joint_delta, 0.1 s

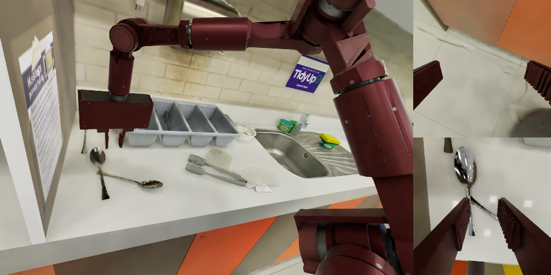R joints 63 83 -52 -71 138 67 55, 640 -269 109, 14 -5 -99, -31 -95 1, 29. L joints 74 89 -77 -82 10 45 -16, 483 390 -438, 52 -1 -85, -3 -100 0, 92. Base. Head -49 40. Camera 206 -34 491, 45 -73 -51, -70 -65 30

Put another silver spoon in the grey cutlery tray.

R507516508461501478531499
